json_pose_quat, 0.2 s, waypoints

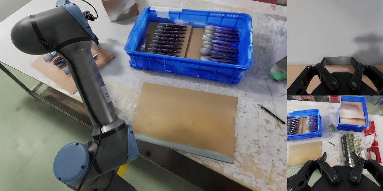R 370 -369 427, 48 -1 -88, -1 -100 1, 88. L 699 760 4, 25 -6 -97, -23 -97 0, 88. Camera -5 1 766, 47 30 -83, 40 -91 -10
{"right": {"position": [0.370, -0.369, 0.427], "rotation": [0.006, 0.969, -0.002, 0.248], "gripper": 0.088}, "left": {"position": [0.699, 0.760, 0.004], "rotation": [0.016, 0.985, -0.114, 0.129], "gripper": 0.088}}

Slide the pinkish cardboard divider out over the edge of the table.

{"left": {"position": [0.694, 0.762, 0.006], "rotation": [0.015, 0.985, -0.115, 0.129]}}
